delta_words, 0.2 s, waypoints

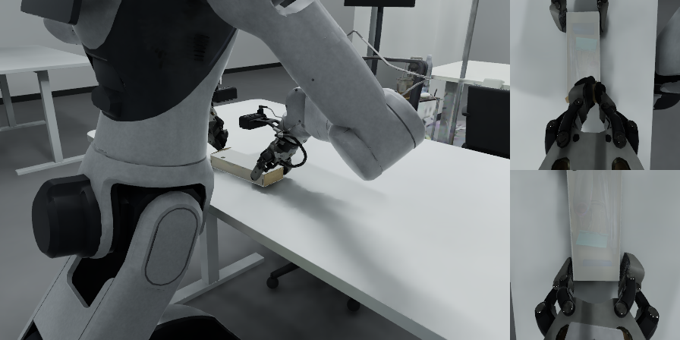R 28 412 1005, -41 82 39, 70 0 72, 84. L -94 365 1086, 51 71 -49, -70 0 -72, 0. Camera 431, 0 37 93, 100 0 0

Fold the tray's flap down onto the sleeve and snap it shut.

R right 1 away 1 tipaway 0 close 40 L right 10 down 10 near 8 tipaway 0
